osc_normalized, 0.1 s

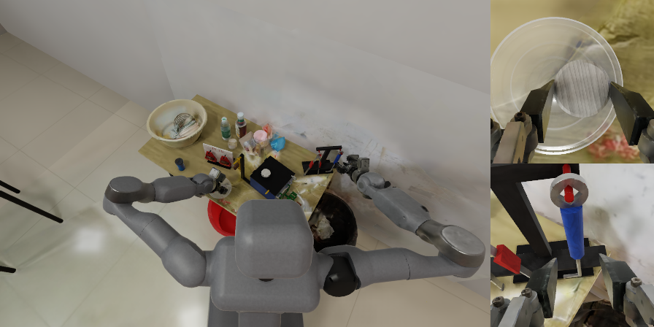R 558 -422 185, 72 8 -69, 11 -99 -1, 41. L 479 199 27, 36 -22 -91, -52 -86 0, 49. Camera -101 48 1292, 51 2 -86, 2 -100 -1

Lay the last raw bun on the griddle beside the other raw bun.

[0.000, 0.000, 0.000, 0.000, 0.000, 0.000, 0.05, -0.003, -0.011, 0.058, 0.001, -0.006, -0.013, 0.02]
